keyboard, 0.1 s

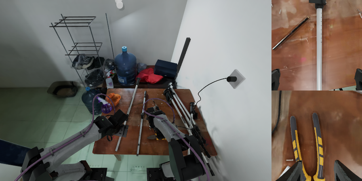R 196 741 266, 52 85 0, 1 -1 -100, 36. L -119 687 278, 5 93 36, 97 3 -23, 88. Camera 839, -1 75 66, 100 1 0

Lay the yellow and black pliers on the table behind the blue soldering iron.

R> f9
